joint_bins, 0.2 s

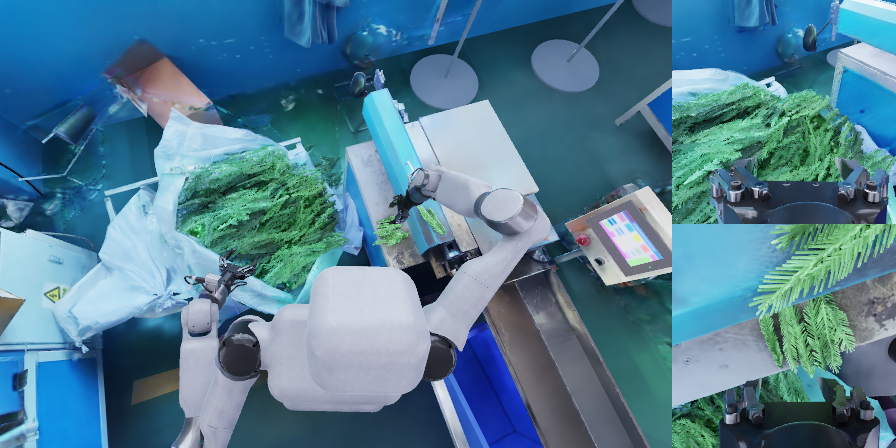R joints -127 -57 51 84 -114 -2 43, 477 -206 701, -7 34 -94, -100 -3 6, 63. L joints 120 -70 -70 -136 -27 30 29, 295 328 766, 78 -21 -60, -26 -96 -1, 88. Camera 26 12 1898, 33 0 -95, 2 -100 1

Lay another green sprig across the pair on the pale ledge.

147 132 124 137 158 176 123 184 128 128 128 128 128 128 128 255
